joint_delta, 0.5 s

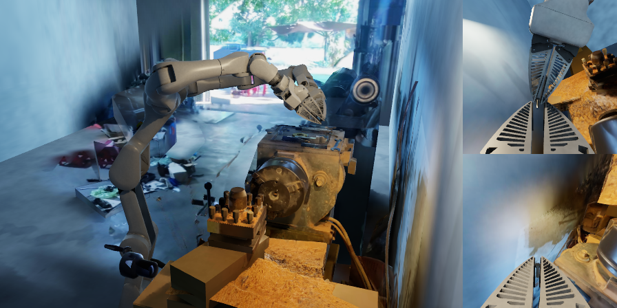R joints 117 -66 -151 -111 -144 25 -41, 666 -296 486, 73 19 -65, -67 7 -74, 9. L joints -46 13 84 -52 -52 -1 -50, 668 -258 487, 16 -92 -35, -85 6 -53, 21. Base. Camera 453 -1864 905, -8 94 -34, 100 9 0

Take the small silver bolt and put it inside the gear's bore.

R500500500500500500500494 L498494500509500500496481 B500500500
